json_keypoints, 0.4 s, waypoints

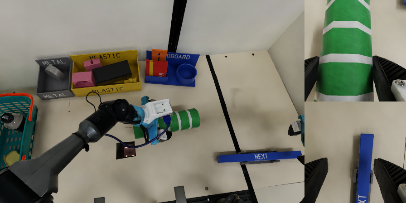R 168 -563 89, 5 -24 -97, -100 3 -6, 67. L 307 -122 74, 3 -62 -78, -100 -7 2, 68. Camera 114 -36 706, 41 -7 -91, -13 -99 2
{"right": {"points": [162.2, -534.1, 205.3, 211.1, -564.6, 91.4, 124.3, -561.5, 86.6]}, "left": {"points": [304.2, -47.7, 168.3, 263.6, -125.5, 75.4, 351.3, -119.3, 73.5]}}

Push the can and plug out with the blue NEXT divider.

{"right": {"points": [144.2, -543.1, 189.0, 186.0, -575.0, 72.8, 100.1, -568.4, 72.0]}, "left": {"points": [301.4, -46.1, 135.5, 281.9, -121.8, 41.4, 329.2, -119.0, 41.3]}}
